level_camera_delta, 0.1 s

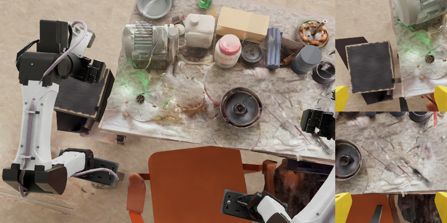R 428 835 179, 8 89 45, 99 0 -16, 88. L -239 842 345, 14 91 40, 94 1 -35, 86. Camera 1114, 0 97 24, 100 0 0

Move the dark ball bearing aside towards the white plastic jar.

R531554488500467499493 L538554485499538502491
